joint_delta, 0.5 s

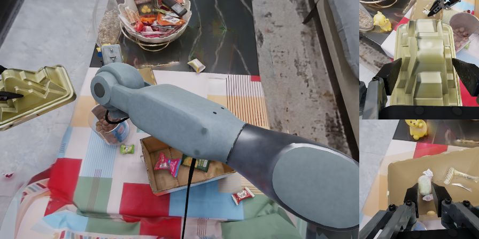R joints 46 88 -81 69 157 -25 43, 653 173 118, 51 31 -81, 32 -94 -15, 20. L joints 102 24 -74 -69 -59 26 76, 557 379 254, 35 -57 -75, -85 -53 0, 75. Camera 289 -48 706, 40 2 -92, 6 -100 0

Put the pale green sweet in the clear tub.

R441490557498438496533518 L500500500500500500500459
